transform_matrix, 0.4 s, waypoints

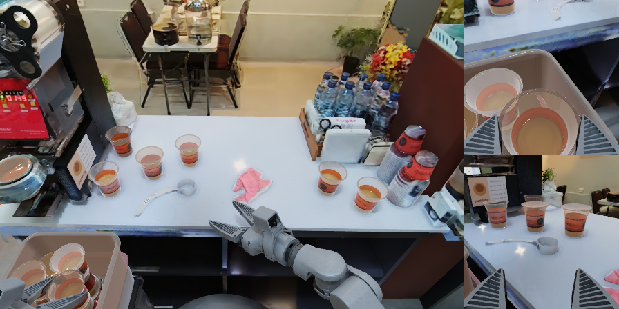R 454 -1 84, 67 67 -32, 71 -71 0, 86. L 280 422 -15, 69 -29 -66, -38 -92 1, 97. Camera -41 -8 787, 73 -2 -68, -1 -100 2
right matrix: 0.225 0.706 0.671 0.454 0.224 -0.708 0.670 -0.001 0.948 0.000 -0.317 0.084; gripper: 0.086
left matrix: 0.612 -0.383 0.692 0.280 -0.250 -0.924 -0.290 0.422 0.750 0.005 -0.661 -0.015; gripper: 0.097

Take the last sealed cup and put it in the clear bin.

right matrix: 0.223 0.706 0.672 0.454 0.224 -0.708 0.669 -0.002 0.949 0.001 -0.316 0.084; gripper: 0.087
left matrix: 0.610 -0.383 0.694 0.281 -0.256 -0.924 -0.284 0.424 0.750 -0.005 -0.662 -0.026; gripper: 0.094
